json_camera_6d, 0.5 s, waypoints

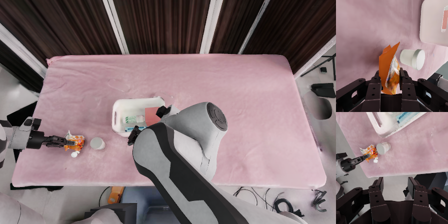R -103 115 607, -63 32 70, 72 59 38, 42. L -452 147 824, 77 23 59, 63 -33 -70, 23. Camera 862, -3 -39 -92
{"right": {"position": [-0.103, 0.115, 0.607], "rotation": [0.291, -0.740, 0.606, 0.716, 0.588, 0.375], "gripper": 0.042}, "left": {"position": [-0.452, 0.147, 0.824], "rotation": [-0.030, -0.914, 0.404, 0.633, -0.330, -0.700], "gripper": 0.023}}

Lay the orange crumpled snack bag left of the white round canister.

{"right": {"position": [-0.103, 0.115, 0.607], "rotation": [0.291, -0.740, 0.606, 0.717, 0.588, 0.374], "gripper": 0.042}, "left": {"position": [-0.453, 0.151, 0.836], "rotation": [-0.032, -0.916, 0.399, 0.634, -0.328, -0.701], "gripper": 0.000}}
